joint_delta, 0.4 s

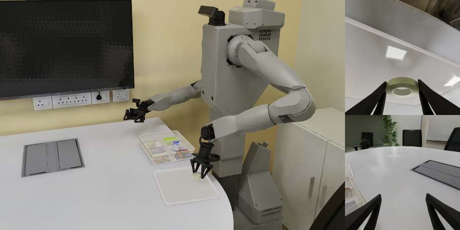R joints 12 -34 7 99 -29 3 34, 536 -222 146, 71 70 -9, 70 -71 -1, 73. L joints -5 75 -41 -122 -69 -10 57, 339 348 40, 29 10 -95, -34 94 0, 51. Camera 973 1693 888, -33 -88 -34, -94 35 0

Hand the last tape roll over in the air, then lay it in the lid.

R497500500500500500502501 L500485492516484497497487
